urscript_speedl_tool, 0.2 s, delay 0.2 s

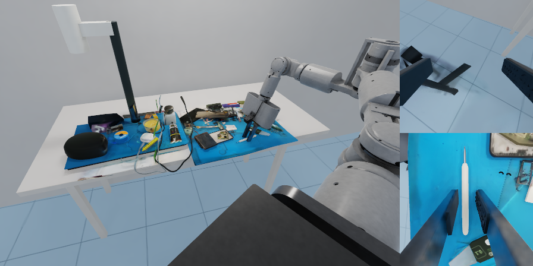R 214 533 661, -23 97 -12, -45 0 89, 22. L -654 781 44, -51 67 54, 72 -2 69, 94. Base. Head -43 38. Camera 551, 0 61 79, 100 0 0

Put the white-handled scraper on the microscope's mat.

speedl(in_tool([-0.001, -0.001, 0.001, 0.00, 0.00, 0.00]), a=5) # right
rq_move(212) # right
speedl(in_tool([0.000, 0.000, 0.000, 0.00, 0.00, 0.00]), a=5) # left
rq_move(0) # left
set_base([0.000, 0.000, 0.00])
set_head([0.00, 0.00])
